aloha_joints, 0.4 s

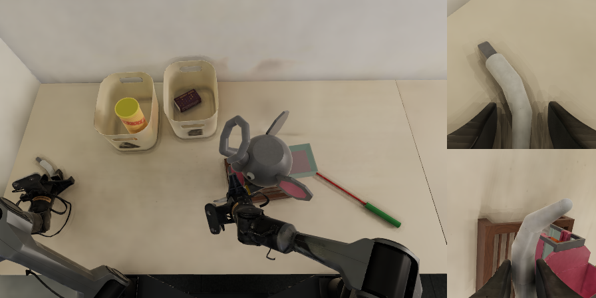R joints 65 94 -56 -41 39 -13, 244 -16 115, 52 11 -85, 82 24 53, 18. L joints 53 129 -50 44 -48 -16, 347 594 12, 81 28 -51, 36 -93 6, 40. Camera 21 8 915, 42 1 -91, 0 -100 -1
[0.923, 2.257, -0.872, 0.776, -0.839, -0.286, 0.42, 1.134, 1.647, -0.971, -0.723, 0.675, -0.234, 0.19]

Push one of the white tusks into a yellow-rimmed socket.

[0.923, 2.257, -0.872, 0.776, -0.840, -0.286, 0.42, 1.151, 1.691, -1.009, -0.754, 0.765, -0.185, 0.03]
